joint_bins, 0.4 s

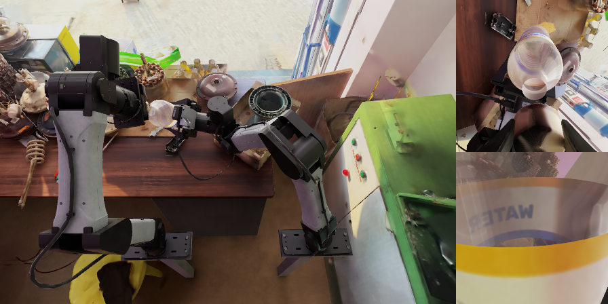R joints 42 118 66 49 -31 -35, 358 197 179, 29 95 -5, 81 -22 55, 76. L joints -2 73 104 -87 5 -98, 255 218 345, 55 -10 -83, 83 11 54, 32. Camera -180 6 852, 51 1 -86, -2 -100 -2

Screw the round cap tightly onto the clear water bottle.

128 128 128 128 128 128 92 127 128 120 134 128 129 0
